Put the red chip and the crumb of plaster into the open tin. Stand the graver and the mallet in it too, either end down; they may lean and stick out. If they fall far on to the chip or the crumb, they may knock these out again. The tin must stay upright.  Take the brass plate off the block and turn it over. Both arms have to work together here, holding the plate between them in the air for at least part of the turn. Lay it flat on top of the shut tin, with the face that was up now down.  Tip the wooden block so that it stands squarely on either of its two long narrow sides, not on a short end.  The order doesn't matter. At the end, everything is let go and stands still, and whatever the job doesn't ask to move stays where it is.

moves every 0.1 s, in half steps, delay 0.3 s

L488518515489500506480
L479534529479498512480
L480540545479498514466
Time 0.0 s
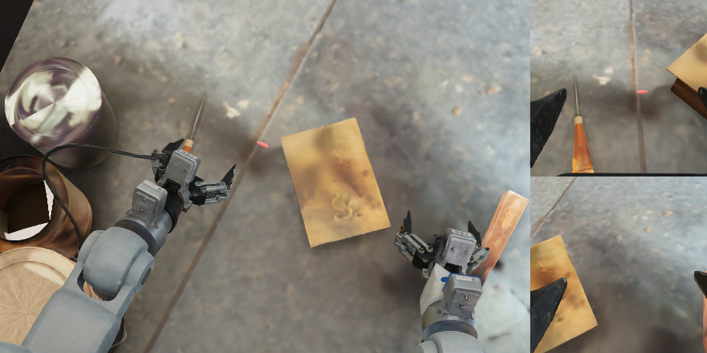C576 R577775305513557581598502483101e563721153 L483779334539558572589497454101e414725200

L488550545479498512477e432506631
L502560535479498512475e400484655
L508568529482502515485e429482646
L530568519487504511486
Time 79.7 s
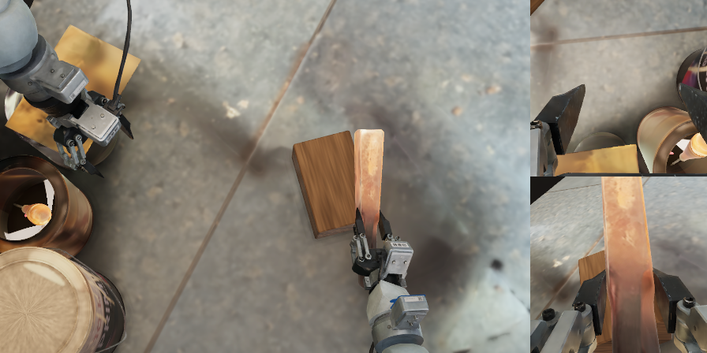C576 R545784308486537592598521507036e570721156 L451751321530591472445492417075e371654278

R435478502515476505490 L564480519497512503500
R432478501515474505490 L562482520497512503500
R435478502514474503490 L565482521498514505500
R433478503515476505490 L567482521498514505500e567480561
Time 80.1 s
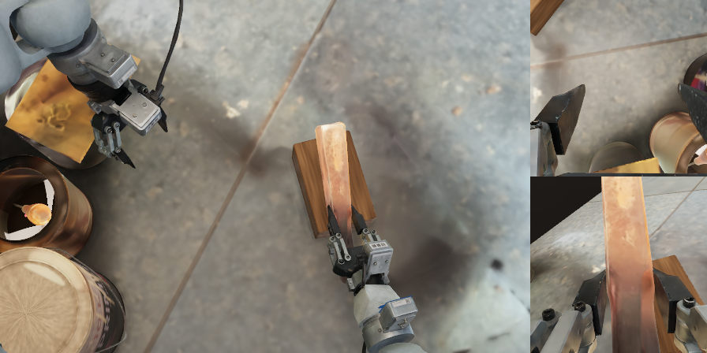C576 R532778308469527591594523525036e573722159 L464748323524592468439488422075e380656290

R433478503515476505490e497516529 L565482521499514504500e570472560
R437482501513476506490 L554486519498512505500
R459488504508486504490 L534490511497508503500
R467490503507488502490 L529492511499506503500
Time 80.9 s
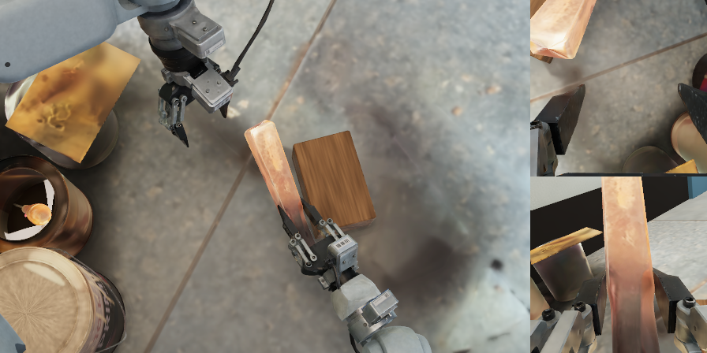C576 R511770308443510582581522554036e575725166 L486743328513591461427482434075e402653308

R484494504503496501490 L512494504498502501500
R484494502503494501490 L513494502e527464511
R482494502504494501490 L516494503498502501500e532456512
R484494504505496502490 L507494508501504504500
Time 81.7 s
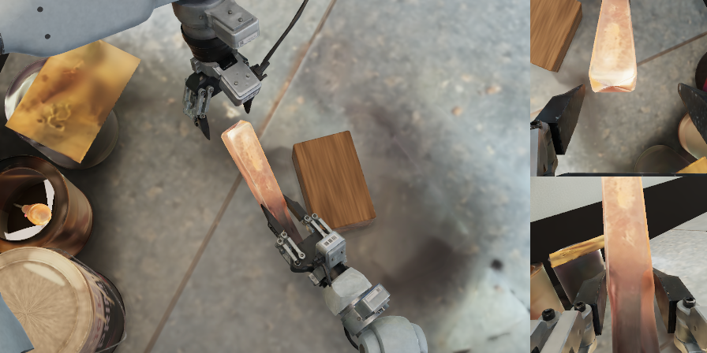C576 R505768308437504577576520561036e574727170 L492742330509591460424480438075e413643314

R494498502 L497498503
R494498502
R494498502
R496500501
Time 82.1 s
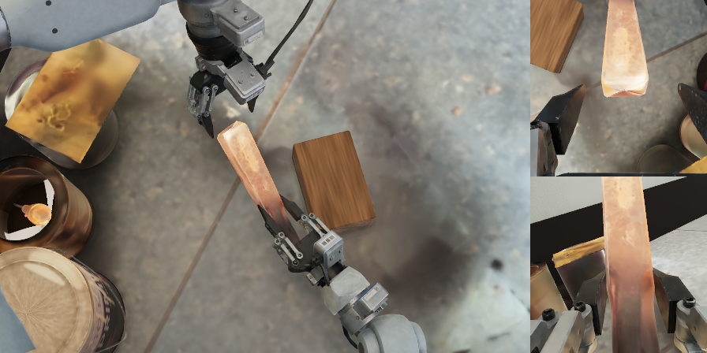C576 R505768308437504577576520562036e574727171 L492742331509591460424480438075e415640314

hold
hold
hold
hold
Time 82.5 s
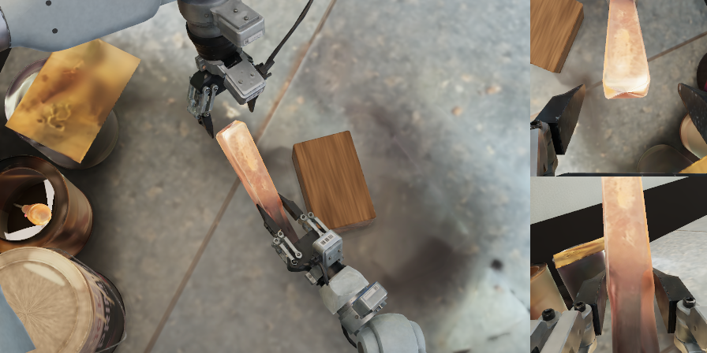C576 R504768308436504577576521562036e574727171 L493742331509591460424480438075e416641315

hold
L503514497
L506528492
L503536486501500502490
L502532487501500502490e514490503
L502526489501500502493e517484505
L497518492
L499514492500500500495
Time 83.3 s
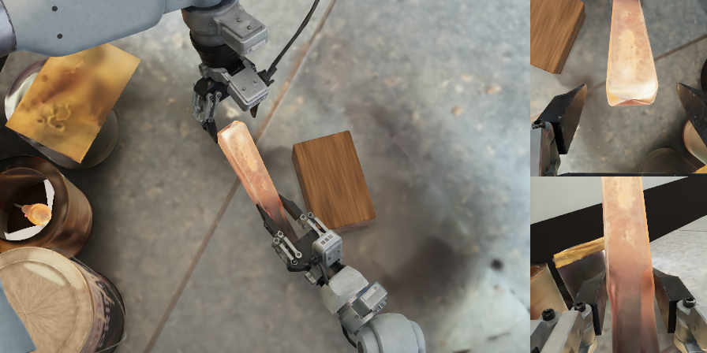C576 R504768308436504577576521562036e574727171 L494747329509591460424481438067e417641315

L501514491500500500495
L499516492e511492502
L499518492e514490503
L500514494
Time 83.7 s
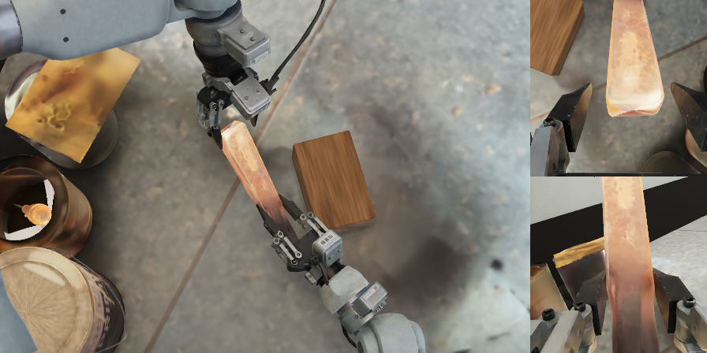C576 R504768308436504577576521562036e574727171 L495750328509592461424481437062e419640315

L501506496500502500460
L501502496500502500460
L499502496500502500460
L499502498500500500460
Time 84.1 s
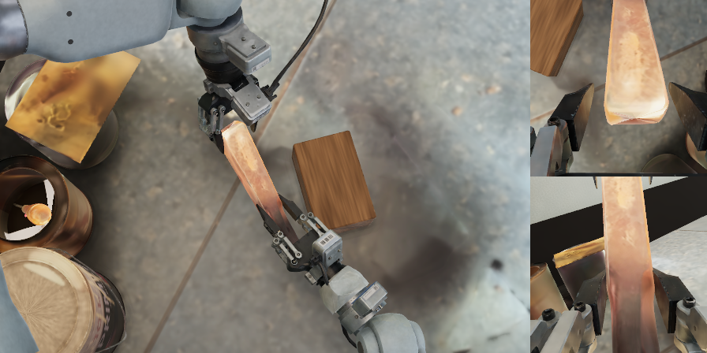C576 R504768308436504577576521562036e574727171 L495752327509592461424481438051e420639316

L499502498500500500460
L499502498500500500460
hold
hold
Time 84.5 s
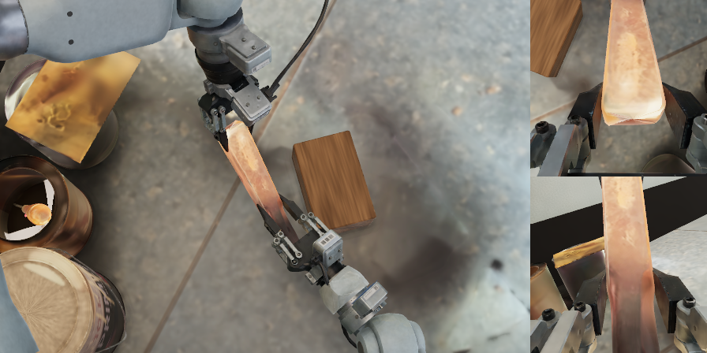C576 R504768308436504577576521562036e574727171 L494752327508592461424480438044e420639316

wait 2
R498498501500500500520
R500498500500500500520
R500498500500500500518
R504508499499500498506
R504508499
R504508499
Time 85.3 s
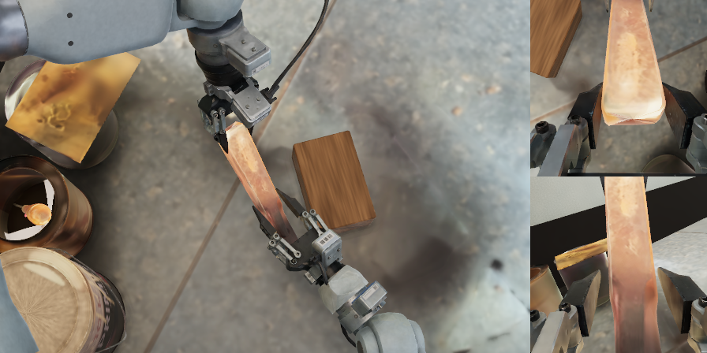C576 R504766308436503577576520562054e574727171 L494753326508592461424480438044e420639316

R502506499
R512504487498500501507
R524502472498500501507
R537500461498500501514
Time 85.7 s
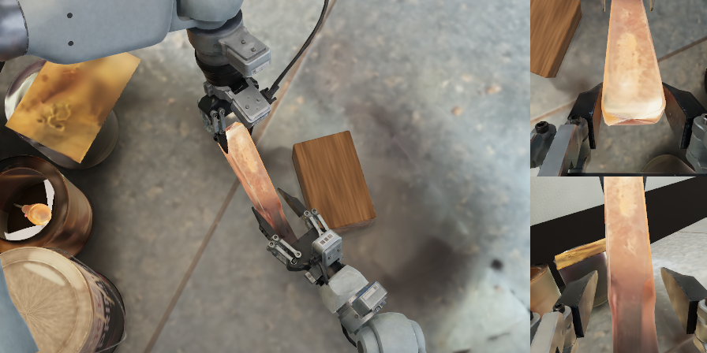C576 R504767308436504577576520562055e575727170 L494753326508592461424480438044e420639316

R544498457498502501510
R549508489493504498510 L486490503503504503490e503476497
R548518517487504498506 L472480504505506507490e498464494
R547516543485506499506 L455468505508508510490
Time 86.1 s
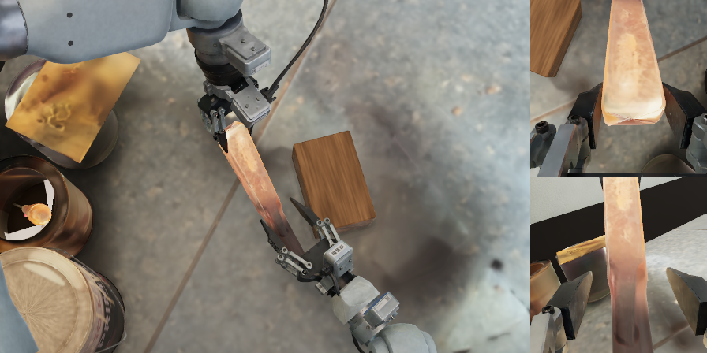C576 R511768302436504577576521562068e578724168 L494753327508592461424480438044e420638315

R547520549485506499500 L445464507508510512490
R545524550485506499500 L441462508510510511490
R545528550485508499500 L443462508510510511490
R545530548485508499505 L440462504509510514490e486446479
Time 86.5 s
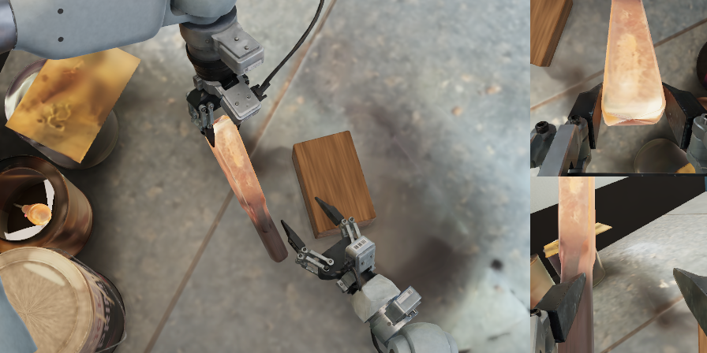C576 R520772307439514578578527556075e582723169 L486747328500594465422478441044e418631314

R543532544482506498505 L441462506509510514490e492442477
R546538541482506498506 L439462507511512513490
R546538539485508499500 L439462507511512513490
R543548531483508500505 L442462504508510512490
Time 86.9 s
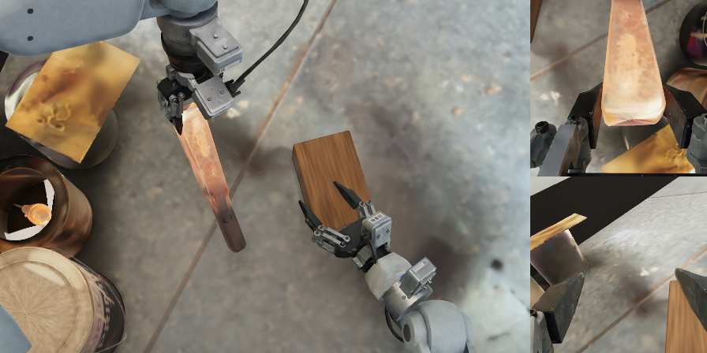C576 R528779316442525578580533549079e583725175 L475739330490596472421476444044e414623310

R542550528483508500500 L443462508508510512490e494446470
R543552525485508499505 L441462508510510511490e499440468
R540552524485506499500 L439460507511512513490
R539556520483506500505 L436464506511512513490
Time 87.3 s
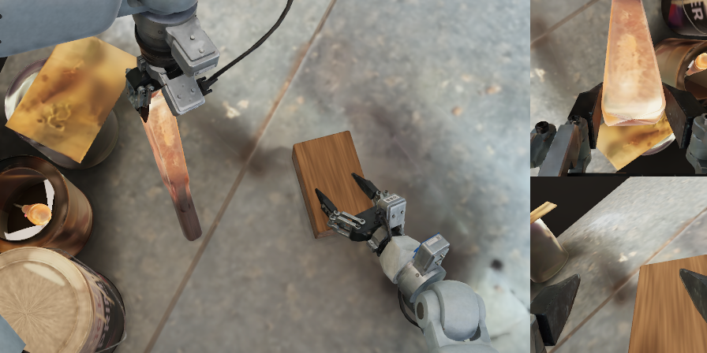C576 R536789322446535577583538541084e584726182 L463731332480596481419473449044e411614305

R539554520483506500500 L438468505509510514490
R531548515485506499505 L436470504509510514490e504446463
R524538513489504500500 L435472502511512513490e509438459
R511520507494502500500 L428474500512512515490
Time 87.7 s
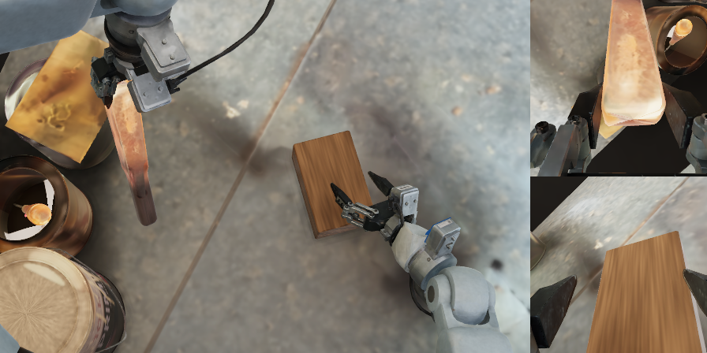C576 R544800326450544574585542533089e584728188 L450723335470595490418469452044e409605298

R503508503 L427480498510512516490
L430492493510510516490e496466465
L428500490510510516490e504462464
L428510483509510514490
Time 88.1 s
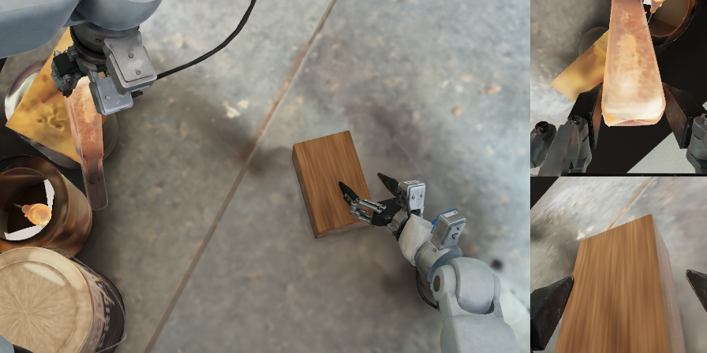C576 R547805328451548573586543529092e584728192 L437718336461592501417465457044e408596291

L436520481508510512490
L460518484505506507490
L469518484502504506490e511488494
L467518491505504507490e513488495
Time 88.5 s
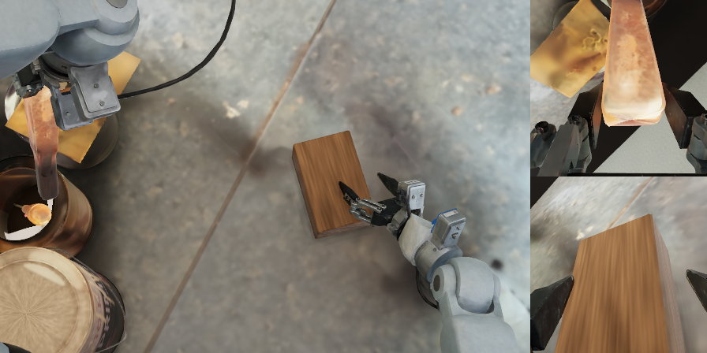C576 R547805328451548573585543529092e584728192 L423719335453587511417461460044e407592286

L464516488503504509490
L473516489502504506490
L483510493
L485508493501502502490
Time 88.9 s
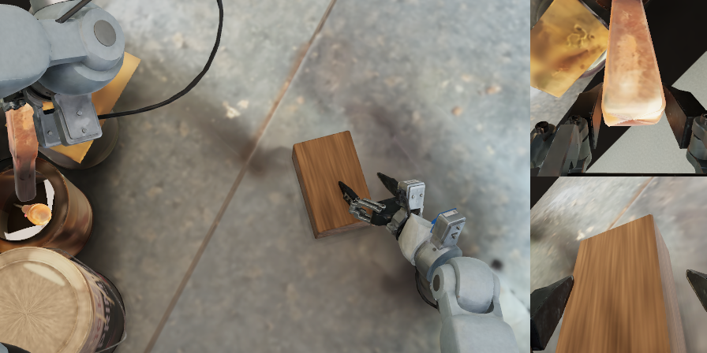C576 R547805328451548573585543529092e583728192 L417722333450585515418458461044e407591284

L486508497
L485510493501502504490
L483508495
L485510493501502504490
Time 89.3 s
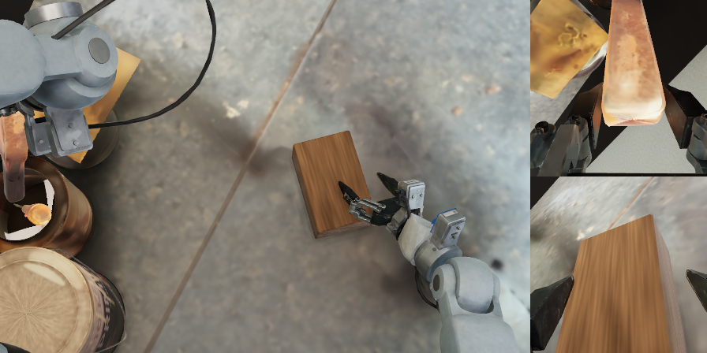C576 R547805328451548573585543529092e583728192 L415724332449584516418458462044e406591284

L485510495503502503490
L490506495e485510501
L494504496e487510498
hold
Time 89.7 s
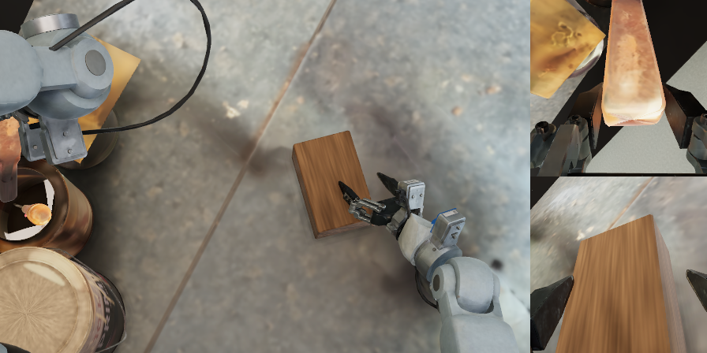C576 R547805328451548573585543529092e583728192 L412725331447583519418457462044e405592284

hold
hold
hold
L492510496500496500490
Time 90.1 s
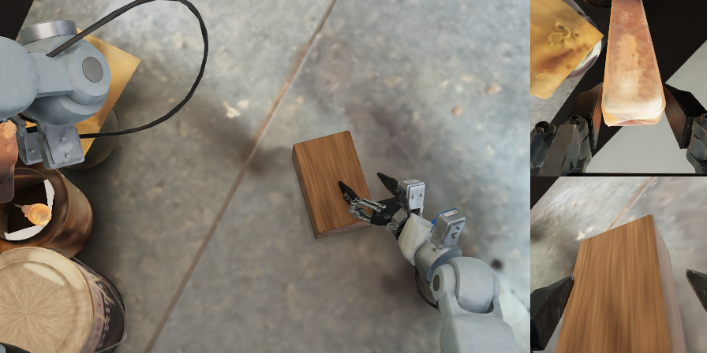C576 R547805328451548573585543529092e583728192 L411726331447583519419456462044e404593285

L485518495499488498490
L474532492499478498490
L465542491499470498490
L461548486499468498490
L460548489499468498490
L462548488499468498490
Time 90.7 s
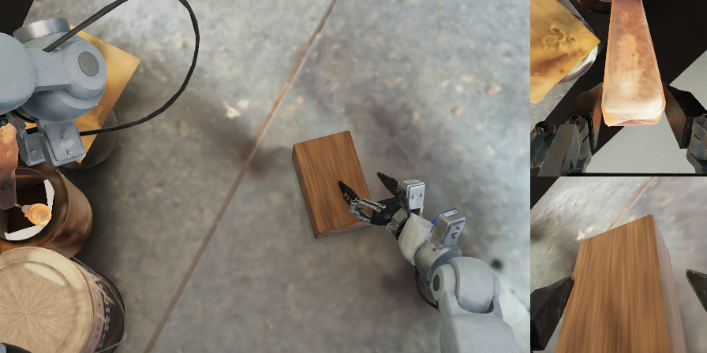C576 R547805328451548573585543529092e583728192 L408732329446584512424458451044e402597287

L460548489499466498490e471548515
L460548489499466498490e468550511
L462548490499466498490
L465546491501468497490
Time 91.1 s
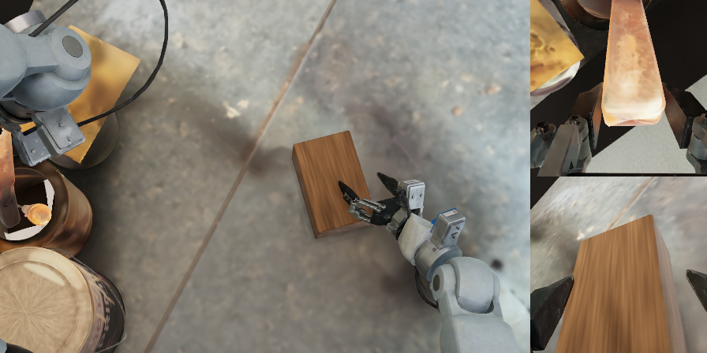C576 R547805328451548573585543529092e583728192 L400741326446584499436459435044e399605291

L464548489501468497490
L468548488499466496490
L471548489499466498490
L473548490502466499490
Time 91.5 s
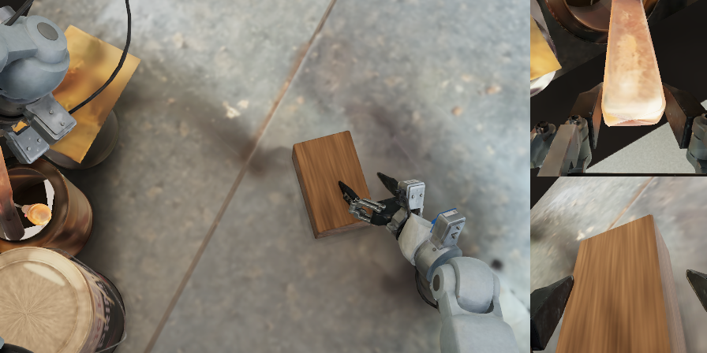C576 R547805328451548573585543529092e583728192 L393751323450585487452460422044e394614293

L478550485501466497490
L479550484501466497490
L481544488501470497490
L485530493499480498490
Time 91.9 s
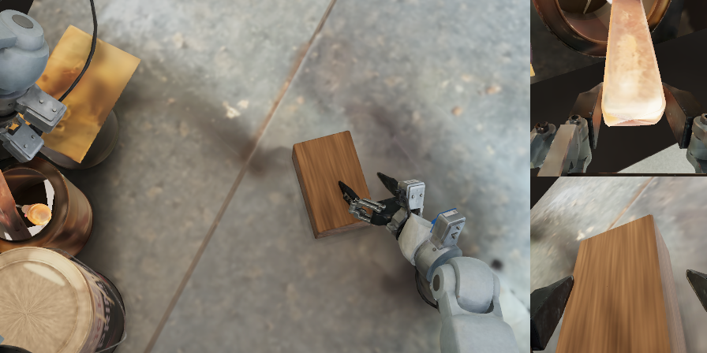C576 R547805328451548573585543529092e583728192 L389761320456586475471460413044e390622295

L487524494500484500490
L492522494502484499490
L491522493500486500490
L492518494499488498490
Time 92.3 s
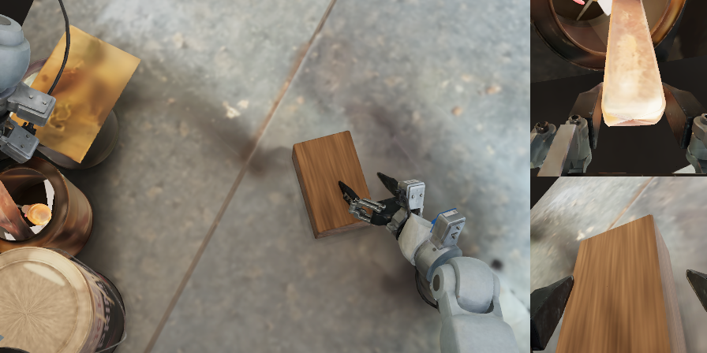C576 R547805328451548573585543529092e583728192 L386768318462587468485461409044e388629295

L493514498500490500490e492514496
L495514498502490499490
L496514495502490499490
L494514494499490498490
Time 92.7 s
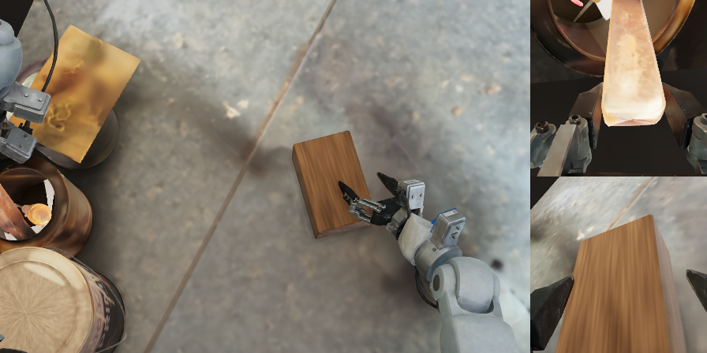C576 R547805328451548573585543529092e583728192 L385771317465587465493461408044e387632295

L495510498499494498490
L497506499500496500528
L500502500500498500528
L500502500500500500525
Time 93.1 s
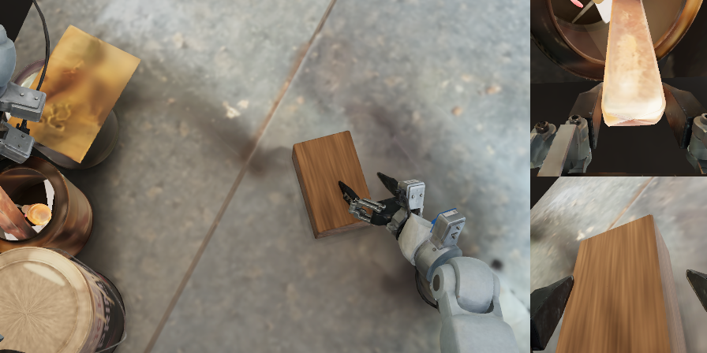C576 R547805328451548573585543529092e583728192 L384774316468587464498461408044e386634295

L500500500500500500509
hold
hold
hold
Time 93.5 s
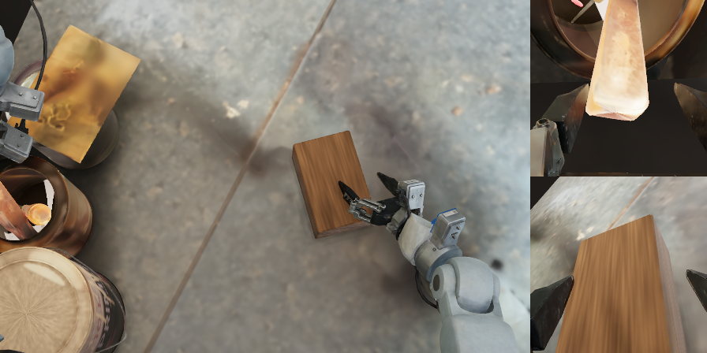C576 R547805328451548573585543529092e583728192 L384774316468587463499461408071e386634295

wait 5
L506486506
L511470513
L525456521501498497500
L533450522502498495500
L551478512507494485492
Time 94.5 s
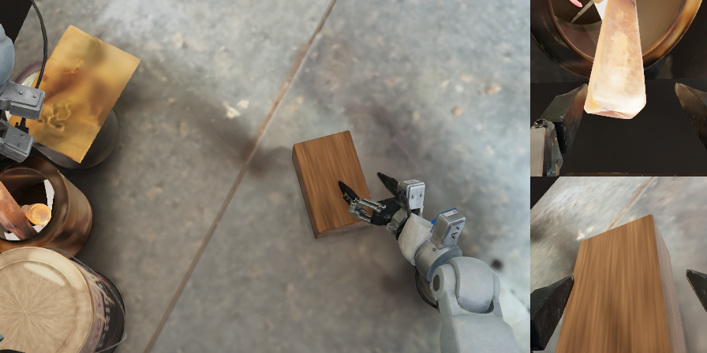C576 R547805328451548573585543529092e583728192 L385771317468587463499461408071e385633294

L561506499508490476492
L566522487507488472488
L568524493510490473492
L567526491510490473489
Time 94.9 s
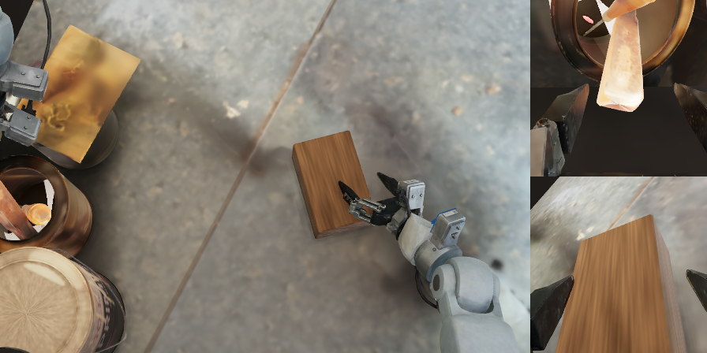C576 R547805328451548573585543529092e583728192 L394767319479591465499464407065e383631290

L568526488509490471492
L566526489509490471489
L566526487507490472492
L566526487508490474489
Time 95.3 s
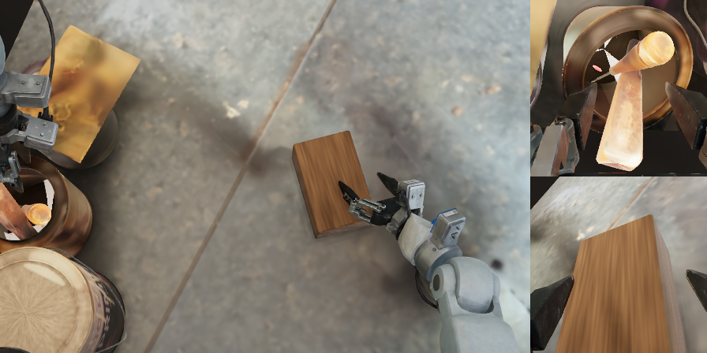C576 R547805328451548573585543529092e583728192 L408772317500596471500471404053e376636283

L566526487508490474492
L565526485507490472489
L563526486508490474492e484530478
L560526485508490474489e488528483
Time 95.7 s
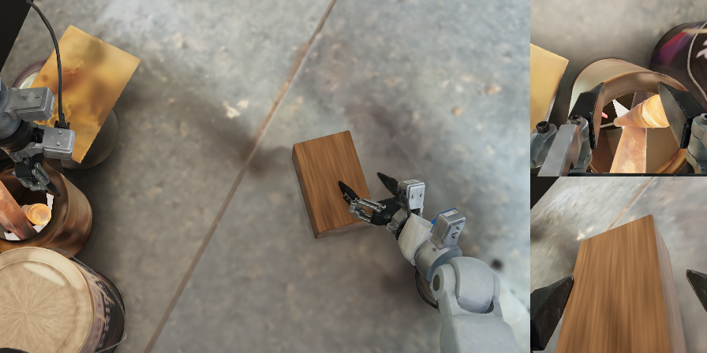C576 R547805328451548573585543529092e583728192 L422778315521595478502477403040e371642278

L564526483508490474492
L560528485508490474489
L562528482506490475493
L559530485506490476490
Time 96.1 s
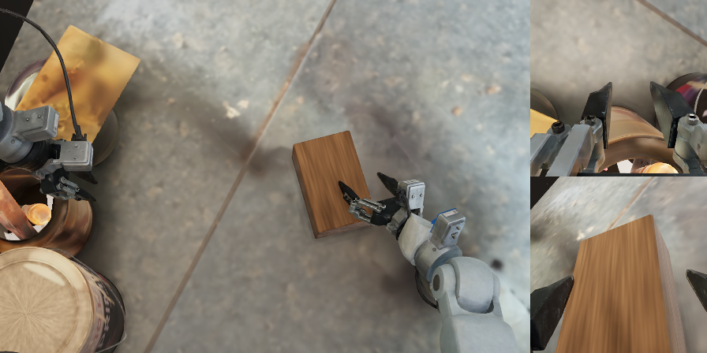C576 R547805328451548573585543529092e583728192 L435783314541590486505483402028e369646276

L558530490506492476493
L556532491505492479491
L557532492504492482495e523534534
L557532494505494483494e525540534
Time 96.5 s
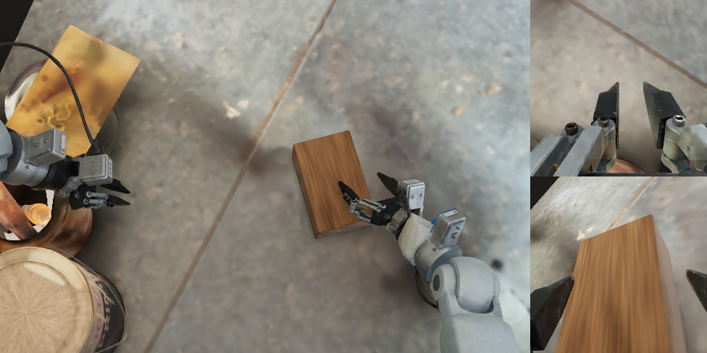C576 R547805328451548573585543529092e583728192 L449788312558581495509487401017e372650280

L559532498505494483500
L559532500503496486500
L556534501502496489500
L558532507503496490500
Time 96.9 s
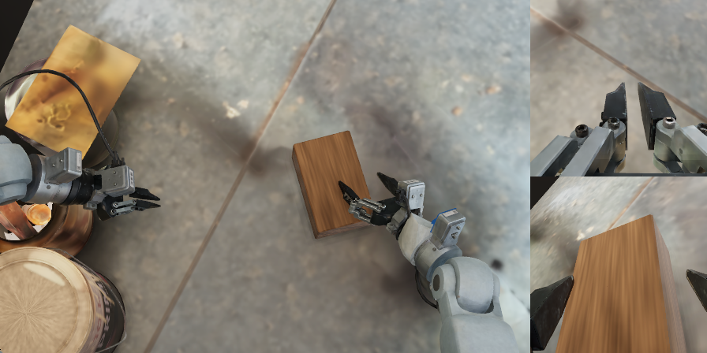C576 R547805328451548573585543529092e583728192 L462793312569572501513490401009e378656288

L556534508503496490500
L559532511503496490500e531554516
L555534512504496492500e529556509
L556532514504496492500
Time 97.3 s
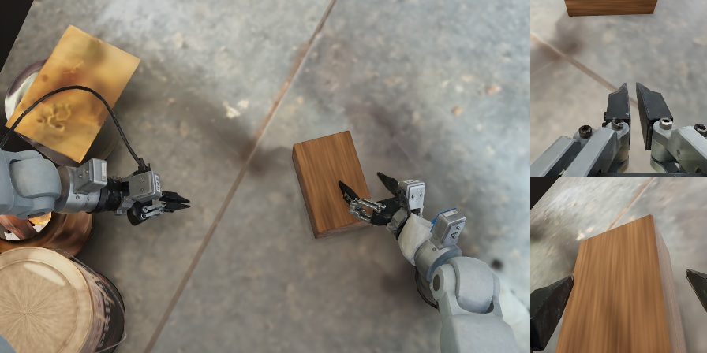C576 R547805328451548573585543529092e583728192 L475799313575566505515491402008e386665295

L559532515502498493500
L557534518502498495500
L556532520502498495500
L557532516502498495500e528552496
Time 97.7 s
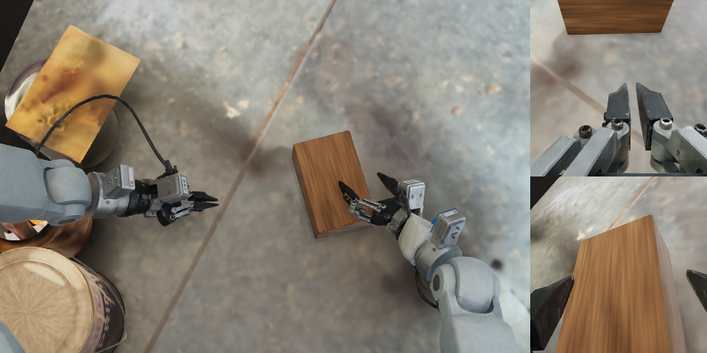C576 R547805328451548573585543529092e583728192 L487805315578562508517491402008e393675298

L557532518502498495500e526556491
L557534516502496495500
L554532519502496495500
L532520512
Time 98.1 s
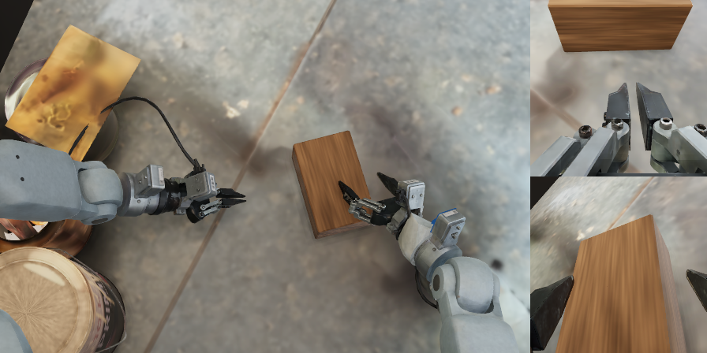C576 R547805328451548573585543529092e583728192 L500811318581558510517492402008e401684300

L524518513
L526518512501498497500e512530487
L531516508e512534485
L520516508
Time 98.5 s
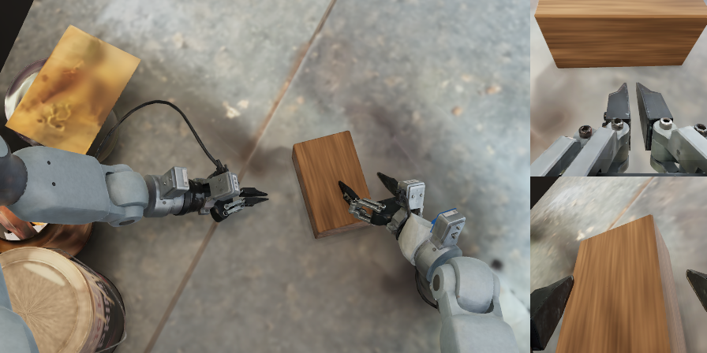C576 R547805328451548573585543529092e583728192 L508816321582556512519493402008e408692300

L512510509
L510508505501500497500
L508510504
L510510503
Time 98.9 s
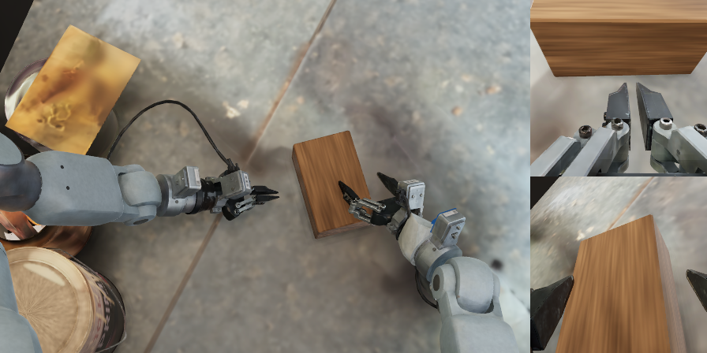C576 R547805328451548573585543529092e583728192 L514818322583555512519493402008e410696298

L511506507e500516487
L511508507500498500500e499518485
L508508506
L505506502
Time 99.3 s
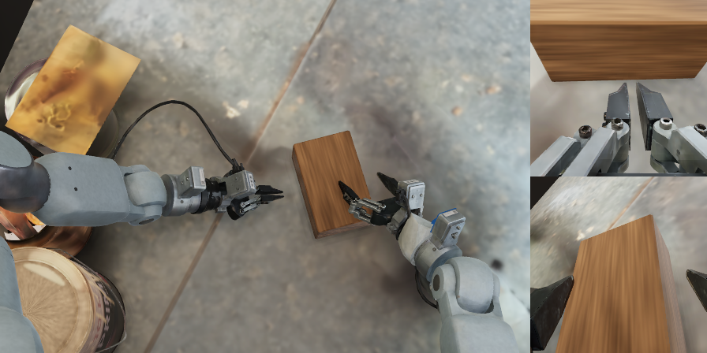C576 R547805328451548573585543529092e583728192 L516819322583554512519493402008e412699298

L501502502
L497502503
L497502503
L497502503
